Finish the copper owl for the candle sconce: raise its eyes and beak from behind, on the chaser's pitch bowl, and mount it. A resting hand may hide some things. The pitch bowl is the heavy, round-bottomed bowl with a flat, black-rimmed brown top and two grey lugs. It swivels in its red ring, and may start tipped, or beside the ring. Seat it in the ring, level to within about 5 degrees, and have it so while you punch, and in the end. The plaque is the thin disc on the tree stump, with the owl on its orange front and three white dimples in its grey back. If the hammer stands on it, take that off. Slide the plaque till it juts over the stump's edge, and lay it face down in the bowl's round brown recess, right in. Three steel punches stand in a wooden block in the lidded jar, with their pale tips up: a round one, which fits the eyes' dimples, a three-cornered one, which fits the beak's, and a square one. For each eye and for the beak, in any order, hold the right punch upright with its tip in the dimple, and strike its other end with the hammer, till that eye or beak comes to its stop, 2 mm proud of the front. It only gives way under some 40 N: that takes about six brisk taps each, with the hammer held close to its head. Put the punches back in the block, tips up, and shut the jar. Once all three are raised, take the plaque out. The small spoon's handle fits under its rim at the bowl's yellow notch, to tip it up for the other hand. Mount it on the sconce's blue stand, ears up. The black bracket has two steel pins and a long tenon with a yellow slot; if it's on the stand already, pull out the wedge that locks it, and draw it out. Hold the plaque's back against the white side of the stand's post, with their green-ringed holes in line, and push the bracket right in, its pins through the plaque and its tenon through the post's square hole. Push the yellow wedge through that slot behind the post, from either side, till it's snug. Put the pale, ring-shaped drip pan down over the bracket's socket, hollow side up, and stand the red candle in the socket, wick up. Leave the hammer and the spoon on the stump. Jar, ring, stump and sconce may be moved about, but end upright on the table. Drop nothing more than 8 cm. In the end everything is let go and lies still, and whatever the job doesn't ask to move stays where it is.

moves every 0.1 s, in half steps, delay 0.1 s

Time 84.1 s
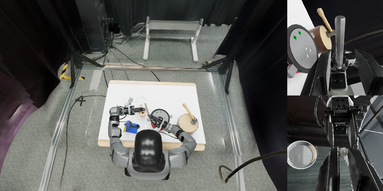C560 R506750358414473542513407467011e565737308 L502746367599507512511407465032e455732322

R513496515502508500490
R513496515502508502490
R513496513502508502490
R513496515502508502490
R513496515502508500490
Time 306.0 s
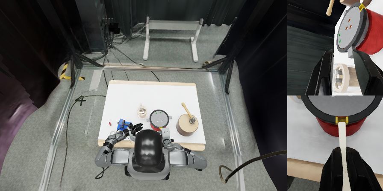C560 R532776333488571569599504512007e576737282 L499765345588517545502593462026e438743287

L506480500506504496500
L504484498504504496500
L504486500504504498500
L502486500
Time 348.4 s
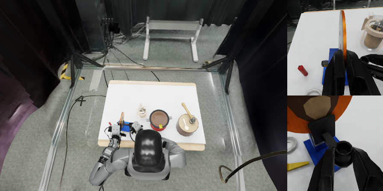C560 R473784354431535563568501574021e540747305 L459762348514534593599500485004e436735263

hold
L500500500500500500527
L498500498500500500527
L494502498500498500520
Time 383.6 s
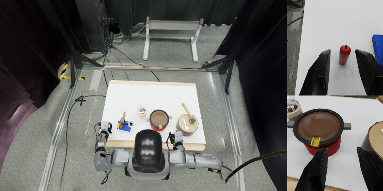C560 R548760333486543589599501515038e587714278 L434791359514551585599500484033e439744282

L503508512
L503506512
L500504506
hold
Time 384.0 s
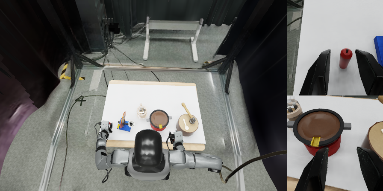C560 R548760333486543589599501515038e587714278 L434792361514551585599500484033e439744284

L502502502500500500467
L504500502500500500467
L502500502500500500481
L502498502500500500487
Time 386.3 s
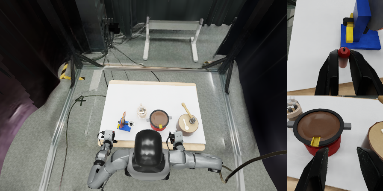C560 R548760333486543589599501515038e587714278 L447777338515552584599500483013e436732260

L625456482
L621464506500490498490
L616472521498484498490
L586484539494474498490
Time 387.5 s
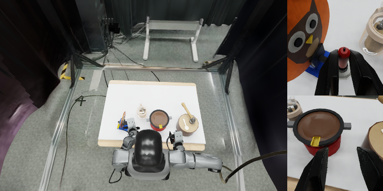C560 R548760333486543589599501515038e587714278 L475770355481552583598501522013e463755281

L508496501
L508496499
L508498499
L508498499
L510498499
L508498499
L508498499
L508498499
L510498499
L510498499
L508498499
L508498497
L506498498
L506498500
L504498500
L504498500
L504498500
L506498500
L506498500
L504498500
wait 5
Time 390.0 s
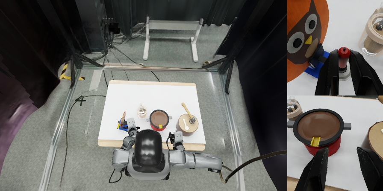C560 R548760333486543589599501515038e587714278 L475770355482552584598500521013e463755281

hold
L498504500
L498510500
L498514500
L500518498
L500516500
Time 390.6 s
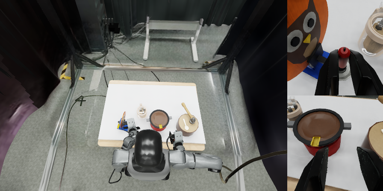C560 R548760333486543589599501515038e587714278 L475771356482551584598499521013e462755281

L500518500
L498516500
L498518498
L500518498
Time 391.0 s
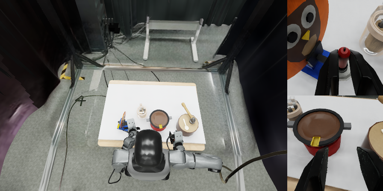C560 R548760333486543589599501515038e587714278 L475773356482551584598500522013e462755280

L502518500
L502512500
L502508498
L500504498
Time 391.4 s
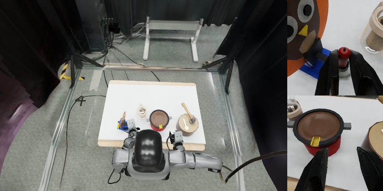C560 R548760333486543589599501515038e587714278 L475775356481551584598500522013e462755280

L502504498
L502504500
L500504500
L500504498
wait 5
L500502500500500500520
L500500502500500500520
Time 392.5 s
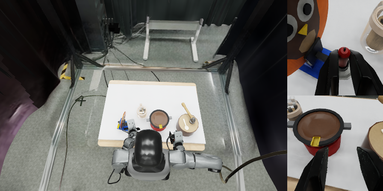C560 R548760333486543589599501515038e587714278 L475775356482552584598500521015e462755279

L498498502500500500516
hold
hold
hold
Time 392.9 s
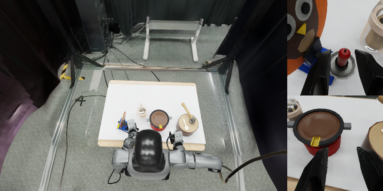C560 R548760333486543589599501515038e587714278 L475775356482552584598500521032e462755279

L501484484500502502500
L505468465500506502500
L503458444504522500500
L500454432506536500500
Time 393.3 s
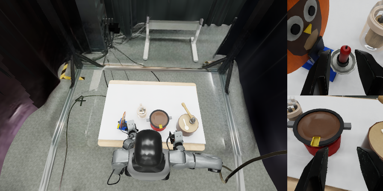C560 R548760333486543589599501515038e587714278 L475772352484551584598500518032e459753276

L494452424510548499500
L496448426514552497500
L497450444513540493500
L501450464515528493500
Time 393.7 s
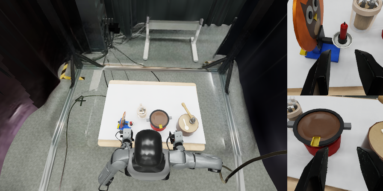C560 R548760333486543589599501515038e587714278 L473767337508551586600502490032e445743263

L501466488512514495500
L500476498508506499500e482478497
L502480506508500497500e491494507
L502488500
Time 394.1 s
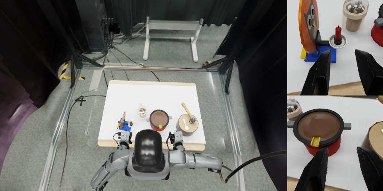C560 R548760333486543589599501515038e587714278 L473763335517546587598502480032e439735259

L502492500
L502494500
L502494500
L500494498
L502494498
L502494498
L502494500
L502494498
L502494498
L500494498
L500494500
L500494500
L500494500
L500494500
L500494500
L500494500
L500494500
L500494500
L500494500
L500494500
L500494500
L500494500
L500494500
L500494500
L500494500
L500494500
L500494500
L500494500
L500494500
L502494500
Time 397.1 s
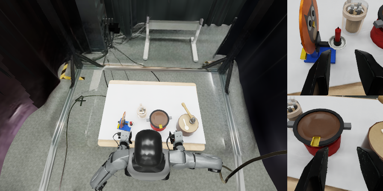C560 R548760333486543589599501515038e587714278 L473762335516545588598500481032e438735259

L502494500
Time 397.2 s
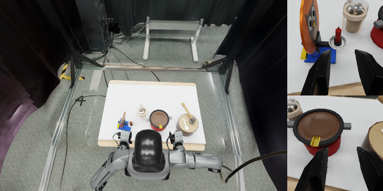C560 R548760333486543589599501515038e587714278 L473762335516545588598500481032e439735259

done
